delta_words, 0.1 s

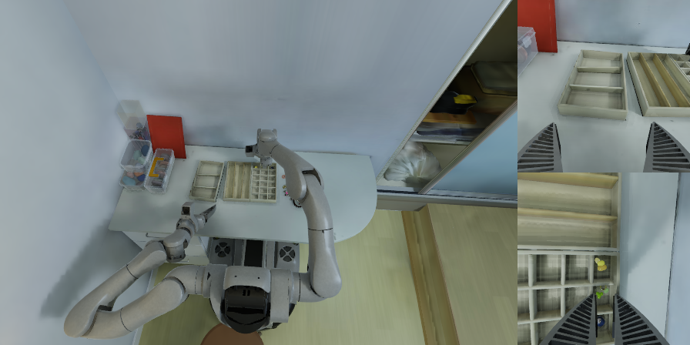R 46 1178 818, 1 97 25, 4 -25 97, 21. L -255 1152 557, 9 63 77, 100 -7 -6, 119. Camera 1220, 1 84 55, 100 -1 0

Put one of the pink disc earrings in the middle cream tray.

R up 12 away 1 tipaway 0 open 10
